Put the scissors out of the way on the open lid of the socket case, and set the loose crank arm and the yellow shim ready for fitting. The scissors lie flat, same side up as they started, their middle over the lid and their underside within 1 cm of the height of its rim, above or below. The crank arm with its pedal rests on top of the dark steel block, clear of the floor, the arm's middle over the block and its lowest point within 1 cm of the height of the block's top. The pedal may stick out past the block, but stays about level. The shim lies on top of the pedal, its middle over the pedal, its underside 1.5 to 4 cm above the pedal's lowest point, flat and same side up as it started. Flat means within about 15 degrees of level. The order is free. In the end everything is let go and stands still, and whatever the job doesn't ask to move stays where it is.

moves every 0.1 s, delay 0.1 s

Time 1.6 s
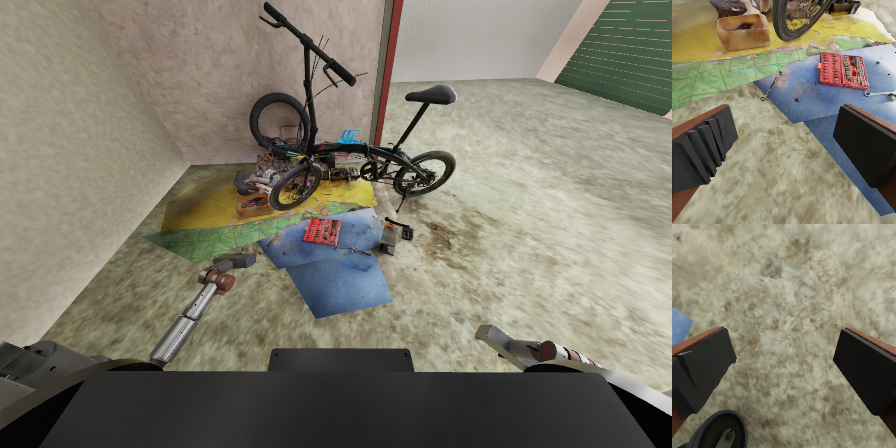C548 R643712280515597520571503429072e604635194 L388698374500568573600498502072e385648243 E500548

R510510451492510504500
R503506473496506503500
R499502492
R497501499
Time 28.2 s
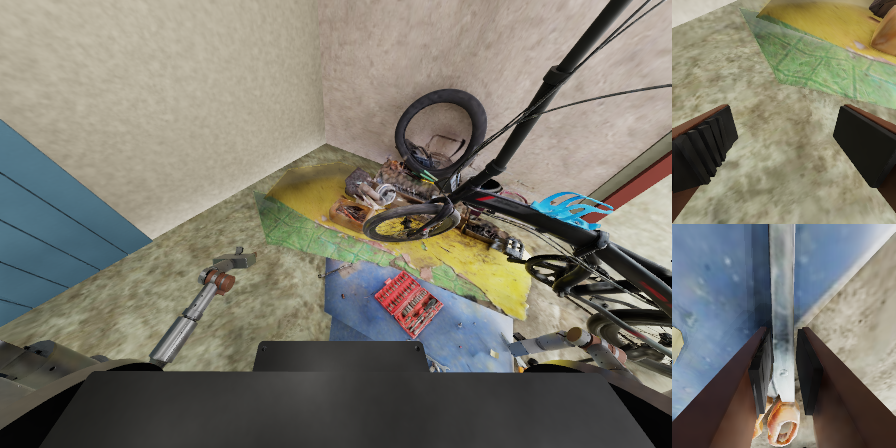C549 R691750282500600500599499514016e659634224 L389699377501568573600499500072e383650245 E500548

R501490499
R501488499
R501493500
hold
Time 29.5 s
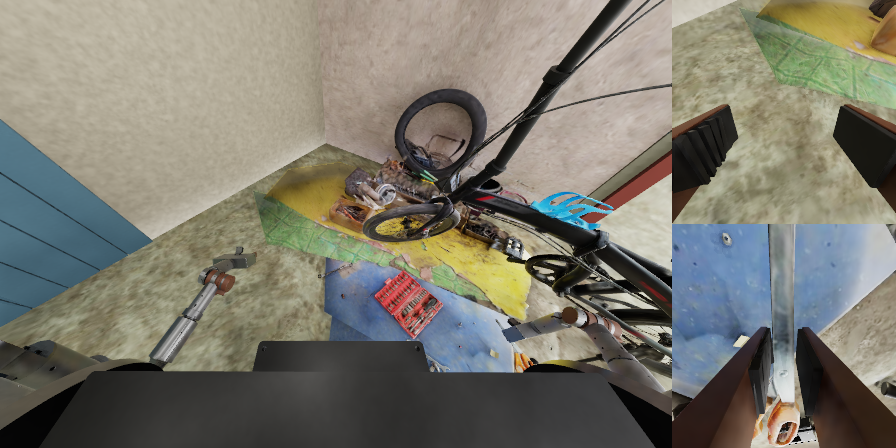C549 R679733293500600500598500519016e662632223 L389699377501568573600499500072e383650245 E500548

R458491532501495500490
R457494530501495500490
R456496529501495500490
R455498529500495501490
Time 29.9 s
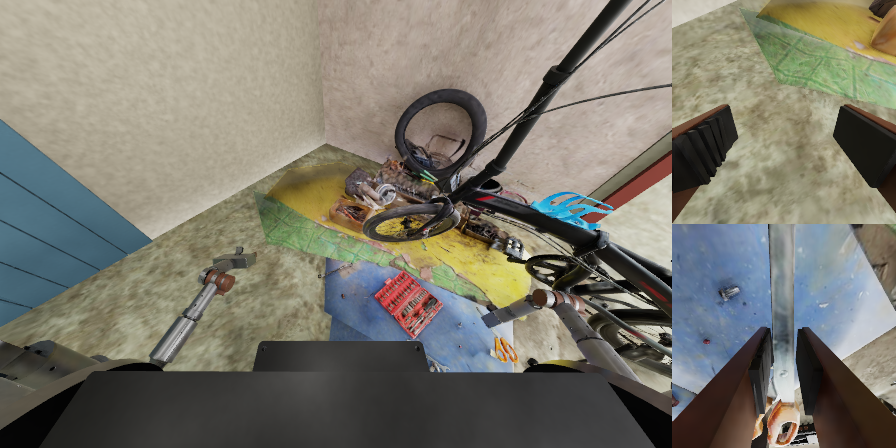C549 R662729306501600500597499526016e658636231 L389699377501568573600499500072e383650245 E500548

R454498528500495501490
R454499529501496500490
R453500528501496500490
R453500528500495500490
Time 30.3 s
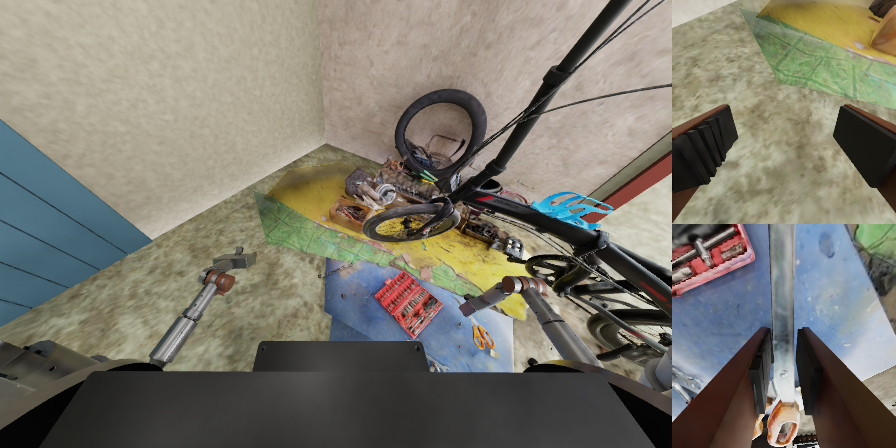C549 R644729317501600500595499532016e650641241 L389699377501568573600499500072e383650245 E500548

R453500527500495501490
R453501527501495501490
R454501527501495500490
R453501527500495500490
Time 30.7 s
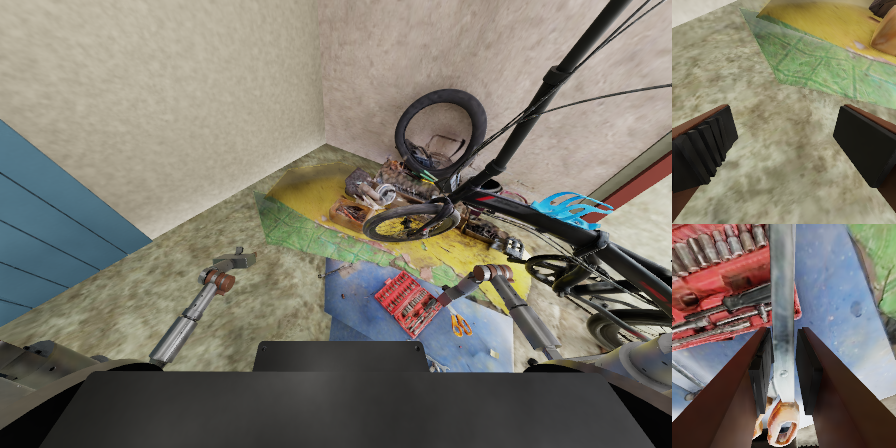C549 R625730328501600500592499539016e639645252 L389699377501568573600499500072e383650245 E500548

R453502528500496501490
R453502528501496501490
R453503528501495500490
R453504528500495500490
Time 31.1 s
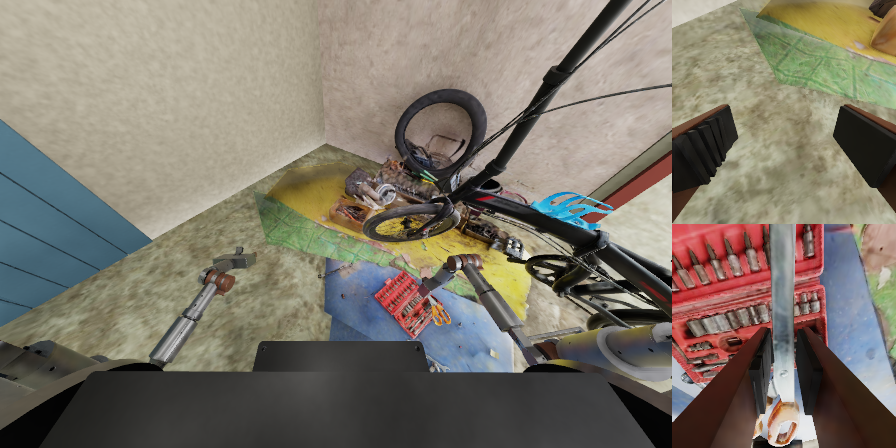C549 R606731339501600500589499545016e626646265 L389699377501568573600499500072e383650245 E500548

R453504528500495501490
R455506528500495501490
R457508527500496500490
R465508523500497500490
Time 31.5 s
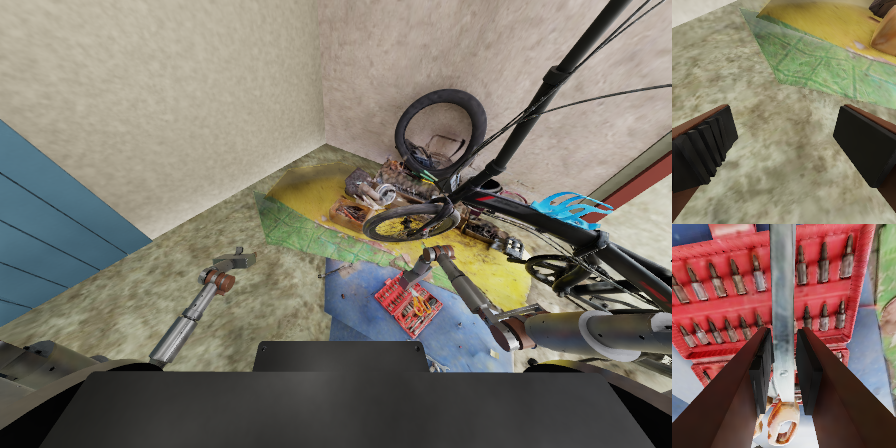C549 R587734350501600500586500551016e612644278 L389699377501568573600499500072e383650245 E500548

R473508518500497501490
R486504510
R496500504
hold
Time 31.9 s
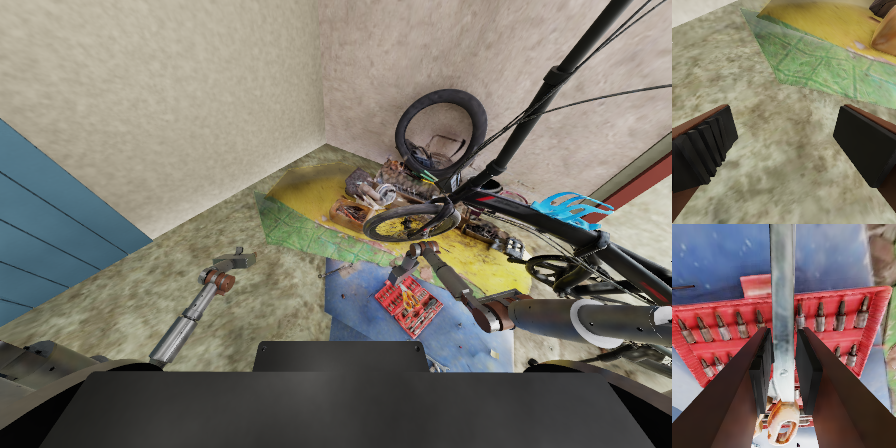C549 R579737356500600500585500553016e604640286 L389699377501568573600499500072e383650245 E500548

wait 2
R500508500
R500517500
R499517499
R499514500
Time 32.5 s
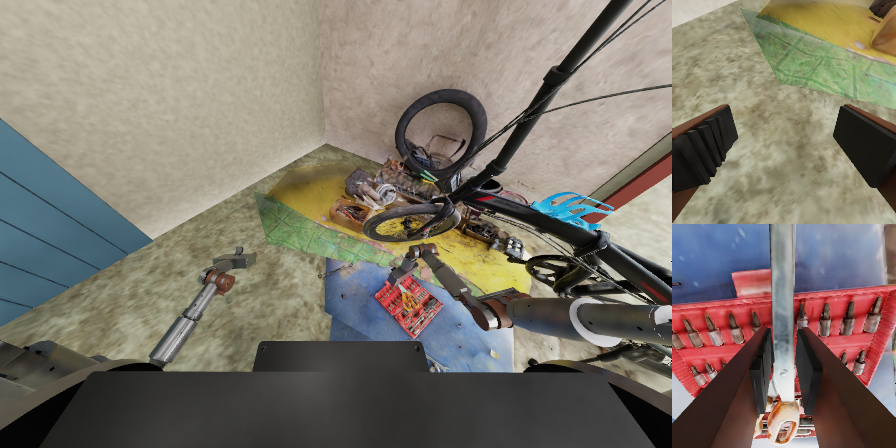C549 R579741356500600500584500554016e603639287 L389699377501568573600499500072e383650245 E500548

R499510500
R500506500
R500503500
hold
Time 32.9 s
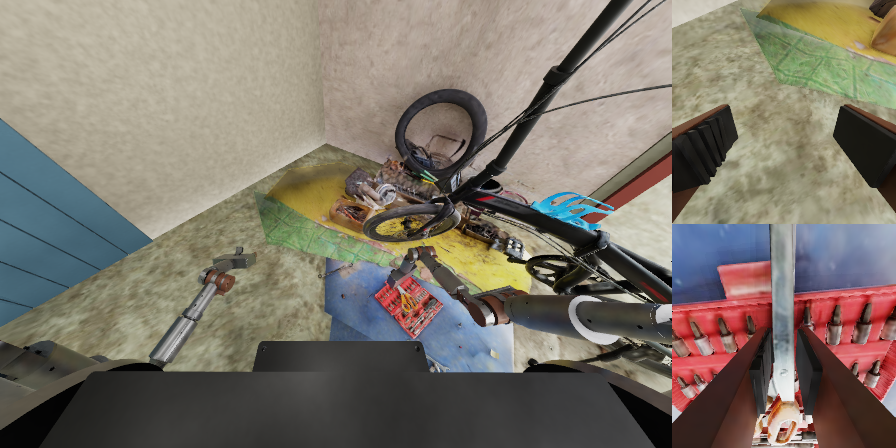C549 R579745356500600500584500553016e601638289 L389699377501568573600499500072e383650245 E500548

hold
hold
R500500500500500500521
R500500500500500500521
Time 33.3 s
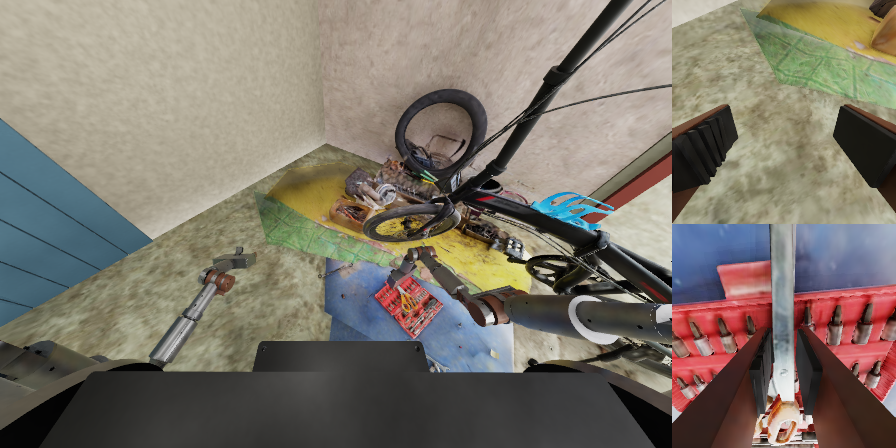C549 R579745356500600500584500554021e601638289 L389699377501568573600499500072e383650245 E500548

R500500500500500500509
hold
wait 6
R502483498
R504466497
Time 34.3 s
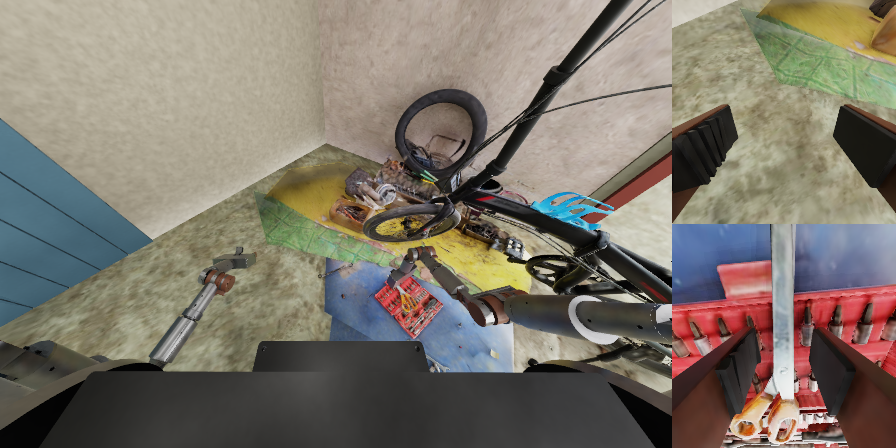C549 R578743356500600500584500554036e602639288 L389699377501568573600499500072e383650245 E500548

R521466483
R537472468501501499500
R549485458500502499505
R551492457500502500505
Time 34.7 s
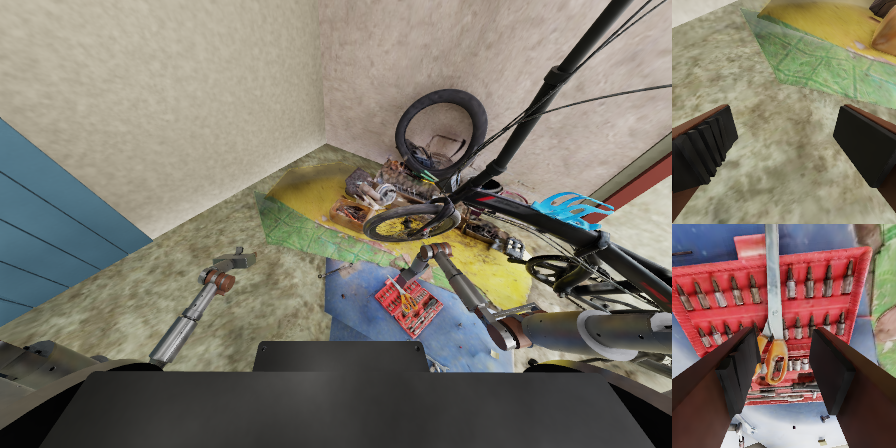C549 R588729347500600501585500553037e614645274 L389699377501568573600499500072e383650245 E500548

R553497456500502499505
R553499456
R554501456499502500500
R554501456
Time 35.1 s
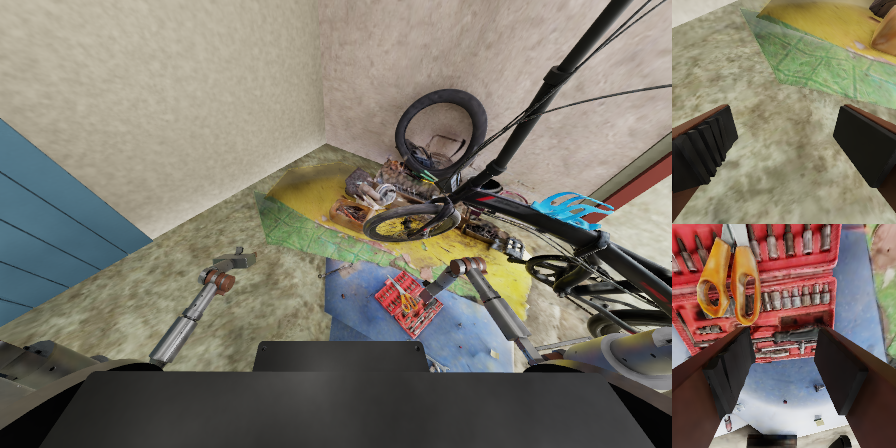C549 R609727330500600501586500550044e631647255 L389699377501568573600499500072e383650245 E500548

R553501455499502499506
R553502455500502499506
R553502456500501499505e539480457
R553501455499501499500e538477459
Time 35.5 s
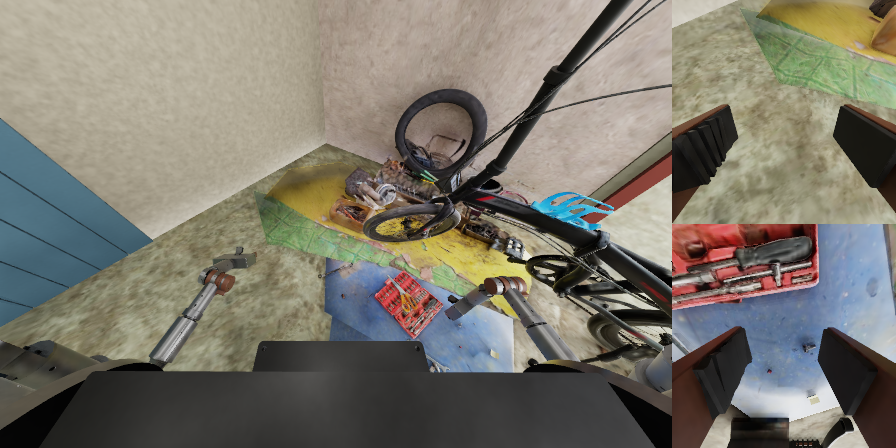C549 R631728312500600501588500548050e647642236 L389699377501568573600499500072e383650245 E500548

R553501455499502499500
R552502454
R552502453499502500506
R552501453499502500506
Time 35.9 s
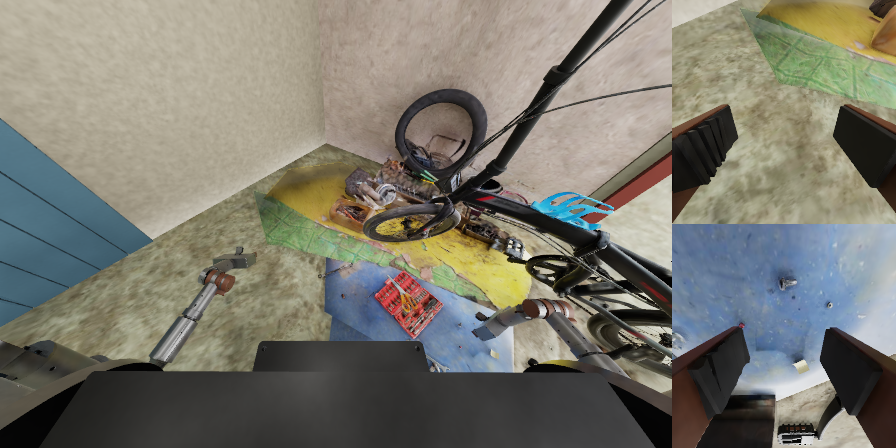C549 R652728295500600501589499546054e659632220 L389699377501568573600499500072e383650245 E500548

R552501454499502499505
R551502454
R550502454499502500500
R551501454
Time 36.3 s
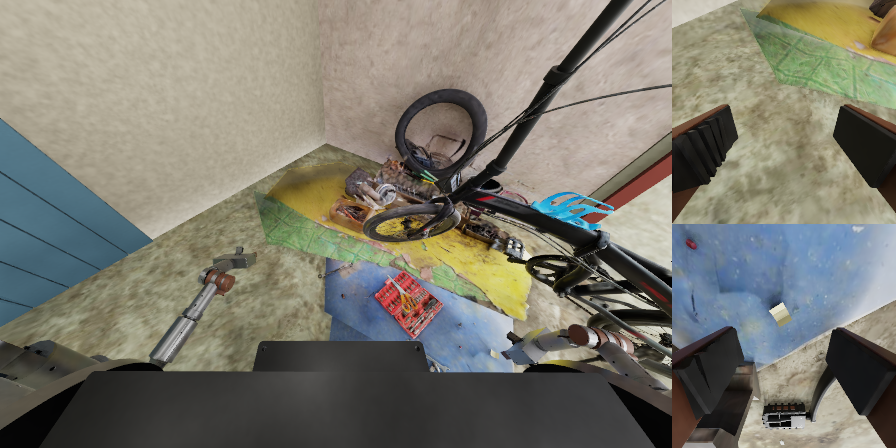C549 R673728276500600501590499545061e666621206 L389699377501568573600499500072e383650245 E500548

R551501453499502499506
R550501453499503499506
R547501457499503500505
R545501459
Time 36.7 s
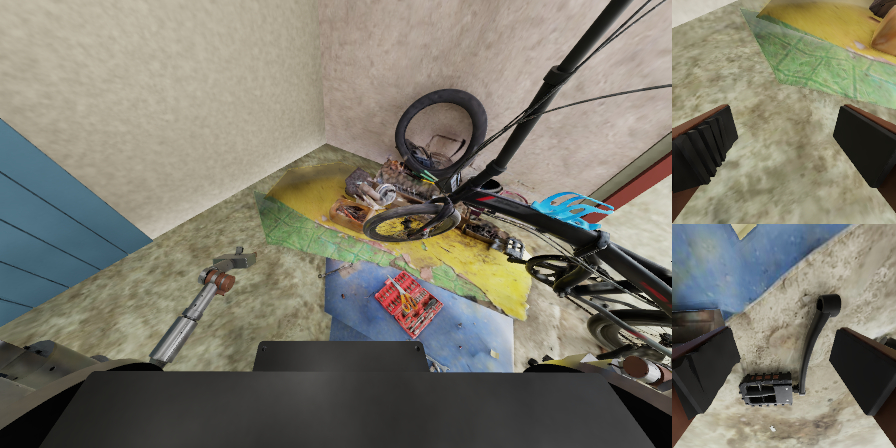C549 R694729258500600500591500542068e669613198 L389699377501568573600499500072e383650245 E500548

R536501467e492502492
R529501473500502500500e490507495
R514502487
R504501497
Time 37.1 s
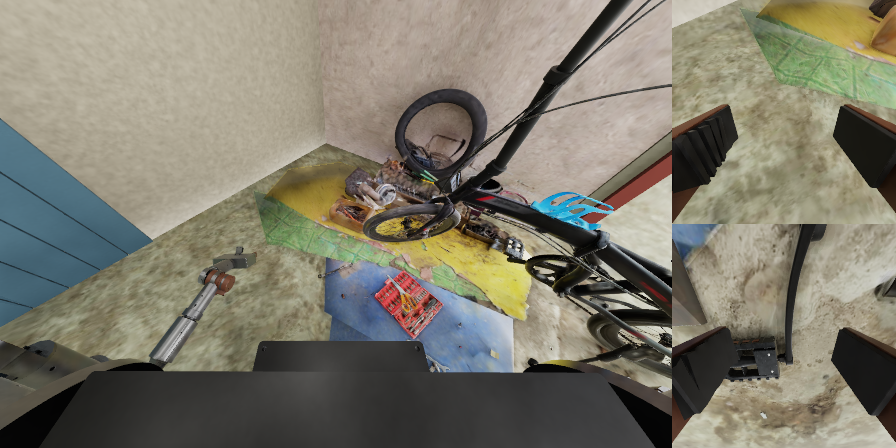C549 R708729244500600500591500541069e667612195 L389699377501568573600499500072e383650245 E500548

hold
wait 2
R500514501500500500493
R501528503500501500493
R500535505500501500486
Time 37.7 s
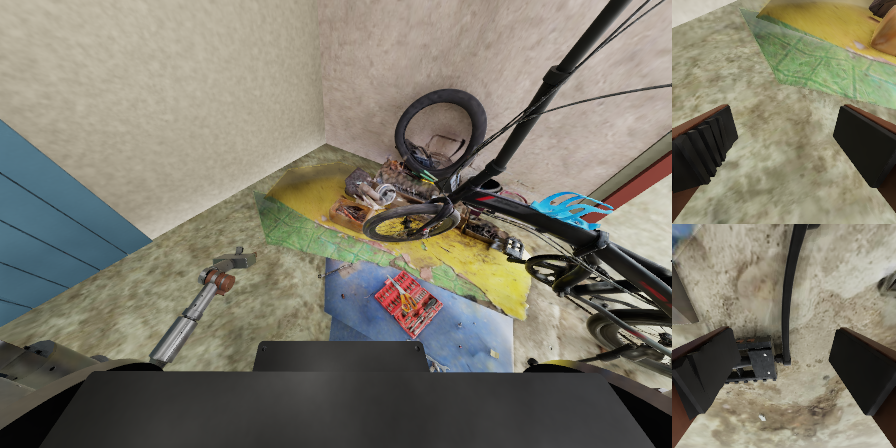C549 R709733244500600500592500540065e666615197 L389699377501568573600499500072e383650245 E500548

R500536505500501500486
R499531504500501500486
R498526503501501500487
R499517502501500500493
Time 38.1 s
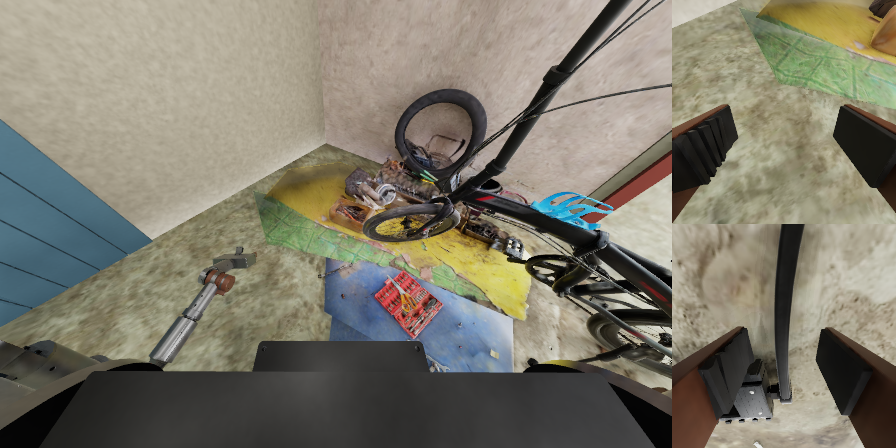C549 R710746245501600500592499539044e664623206 L389699377501568573600499500072e383650245 E500548

R499510502
R499505501
R499502501
hold
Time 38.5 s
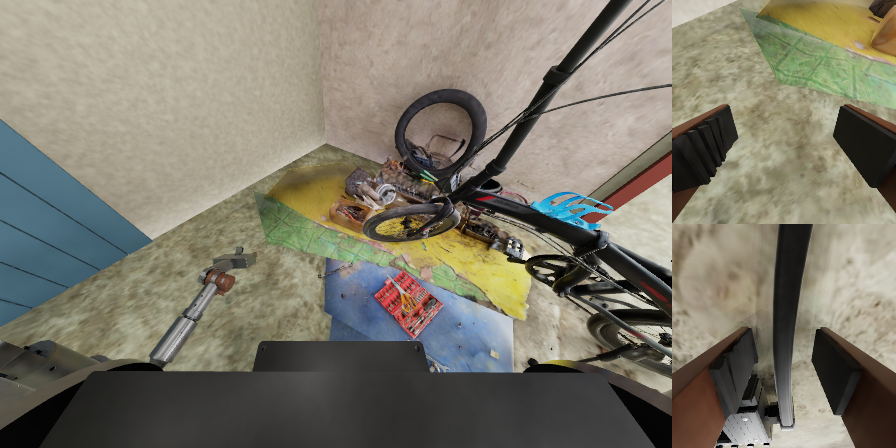C549 R709750245501600500592499539040e662626209 L389699377501568573600499500072e383650245 E500548

hold
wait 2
R500500500500500500460
R500500500500500500460
R500500499500500500480
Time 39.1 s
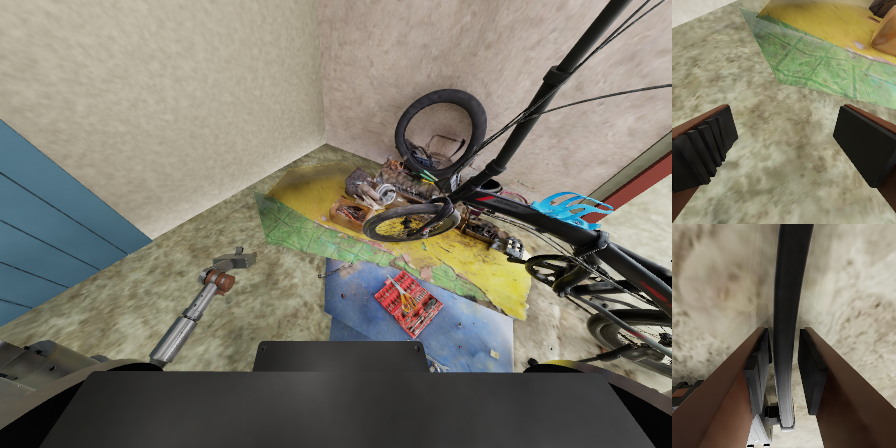C549 R709750246501600500592499539016e662626209 L389699377501568573600499500072e383650245 E500548

R500500500500500500488
R500500500500500500488
R500501500500500500488
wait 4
R500490500
R500480499
R501471488499505500490
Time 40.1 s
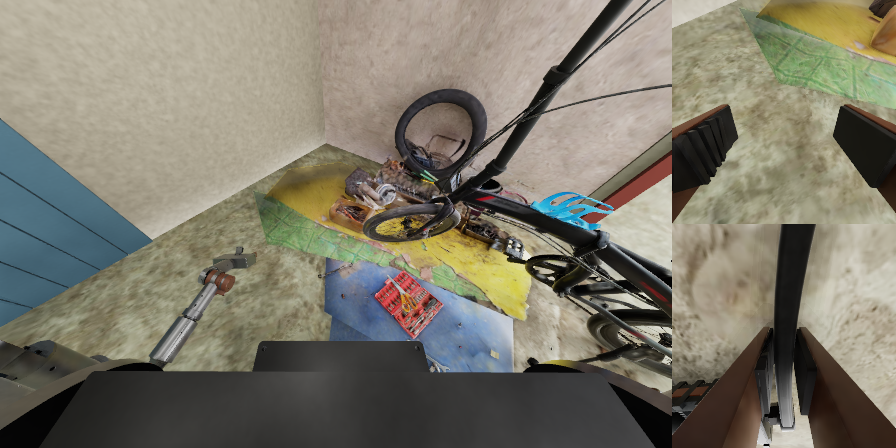C549 R708748246500600501592499539013e663624207 L389699377501568573600499500072e383650245 E500548

R501465481499510500490
R501465474500515500490
R500467471500519500490
R498467471499520500490
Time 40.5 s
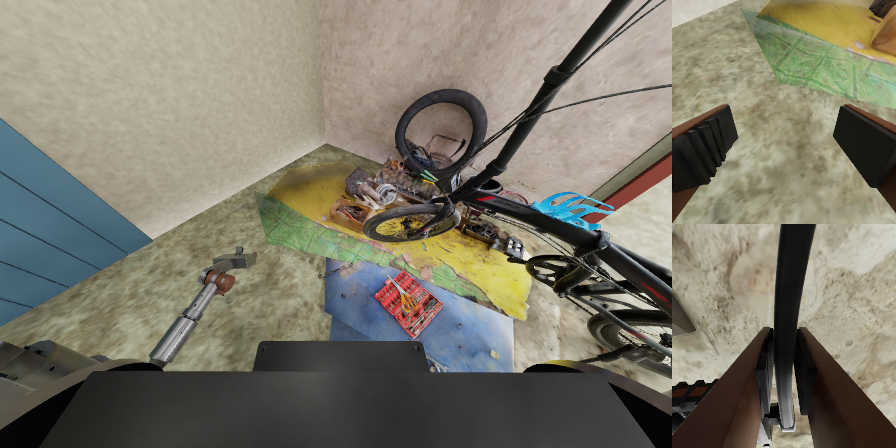C549 R709734239500600501598500522013e663616194 L389699377501568573600499500072e383650245 E500548

R496467472499520500490e479491469
R488468476500520500490e470496470
R481469481501520499490
R472475489500520499490
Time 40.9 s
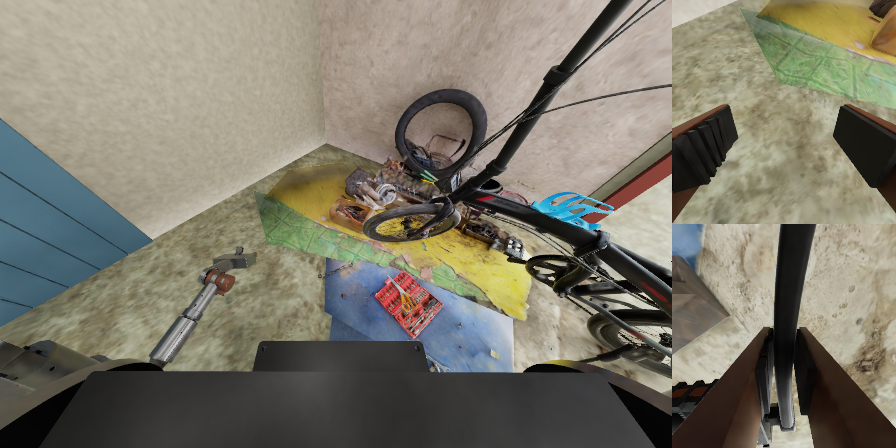C549 R704720229500600500600500491013e654611182 L389699377501568573600499500072e383650245 E500548

R466481495499520500490
R462487501500519500490e462511488
R460491504500519500490e457517492
R458496507501521500490
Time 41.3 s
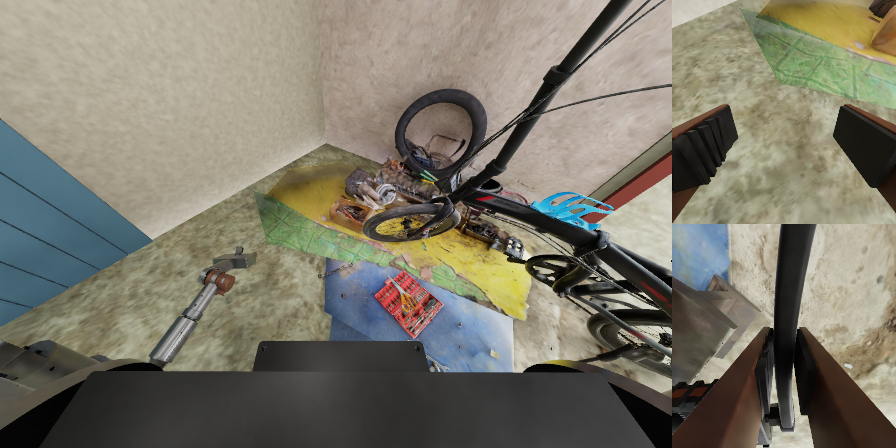C549 R690712227500600499592499462013e641611174 L389699377501568573600499500072e383650245 E500548

R458499507501520500490
R458501505500520500490
R458503506500520500490
R463504505501517500490
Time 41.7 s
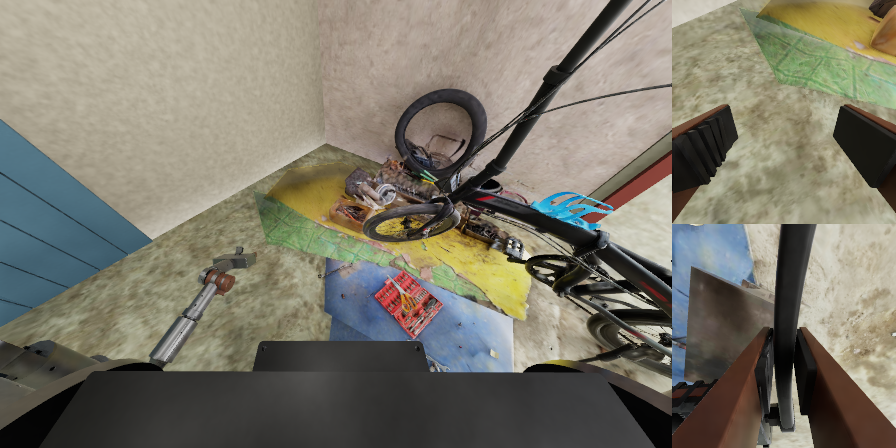C549 R673712229501600499576499436013e625617173 L389699377501568573600499500072e383650245 E500548

R469504505501514500490
R483503502500508500490
R494501501e500499499
Re505497498
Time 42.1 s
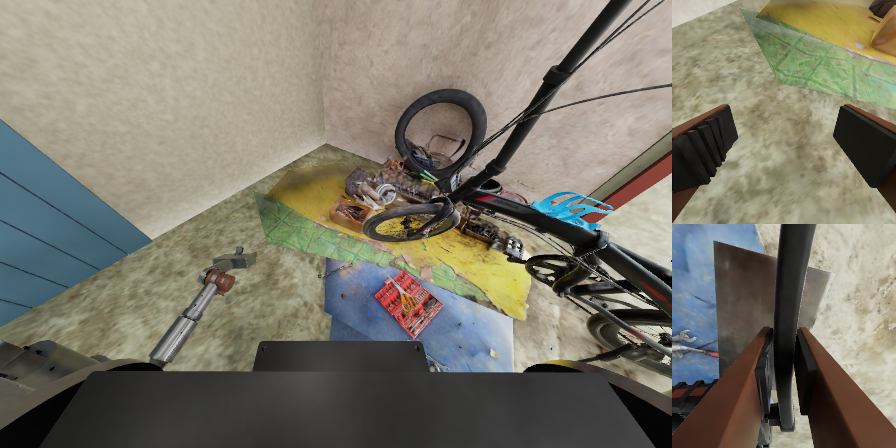C549 R662713231500600500565500424013e613620174 L389699377501568573600499500072e383650245 E500548

hold
hold
hold
R503509500
R505517501500499500490
